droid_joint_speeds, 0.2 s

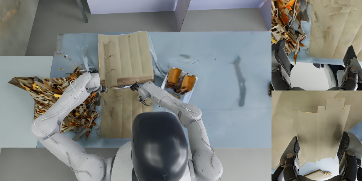R joints -16 -86 1 -54 -18 14 71, 466 0 55, 6 4 -100, 64 -77 1, 76. L joints -10 -33 9 -92 -10 40 -72, 456 314 237, 9 2 -100, 12 -99 -1, 100. Camera 72 52 1338, 34 1 -94, 0 -100 -1

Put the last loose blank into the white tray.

[0.09, 0.09, 0.03, -0.21, 0.02, 0.09, 0.13, 0.40, 0.00, 0.00, 0.00, 0.00, 0.00, 0.00, 0.00, 0.17]
